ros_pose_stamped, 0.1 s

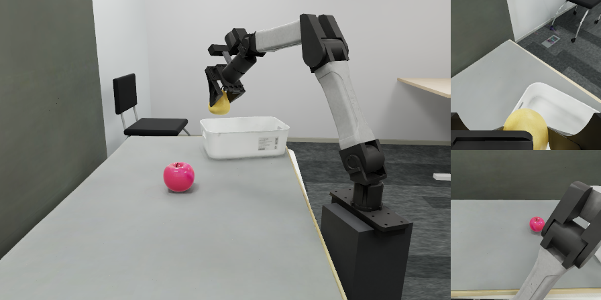R 527 187 173, 67 37 -64, 43 -90 -6, 62. Camera -662 550 393, 91 -29 -29, -31 -95 0
pose: {position: {x: 0.5274, y: 0.1875, z: 0.1728}, orientation: {x: -0.887, y: -0.190, z: -0.404, w: 0.121}}
gripper: {position: 0.0625}

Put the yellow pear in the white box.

pose: {position: {x: 0.5654, y: 0.1758, z: 0.1723}, orientation: {x: -0.803, y: -0.337, z: -0.451, w: 0.196}}
gripper: {position: 0.0511}
